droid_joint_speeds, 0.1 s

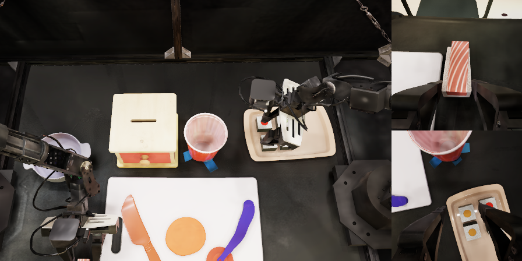R joints -42 -17 49 26 39 -49, 152 -207 106, 3 44 -90, 99 -14 -4, 50. L joints 9 17 45 -63 62 146, -126 191 29, -81 0 -58, -1 100 2, 35. Camera -219 -29 866, 44 -2 -90, -2 -100 2

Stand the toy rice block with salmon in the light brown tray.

[0.92, -0.04, -0.15, -0.78, -0.28, 1.85, 0.10, 0.41, -0.26, -0.23, -0.05, 0.06, -0.84, 0.62]
